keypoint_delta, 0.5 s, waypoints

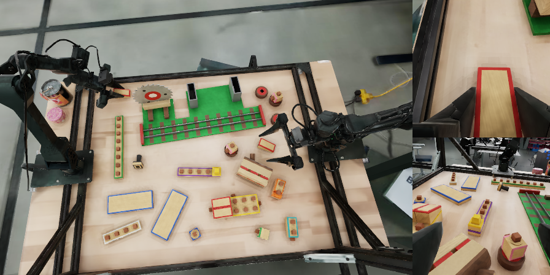R 182 743 251, -96 18 -21, -22 -7 97, 80. L -369 867 539, 71 71 4, 7 -1 -100, 31. Camera 890, -2 93 36, 100 2 0

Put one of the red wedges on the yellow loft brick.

R500500500 L592421525474520514480522451
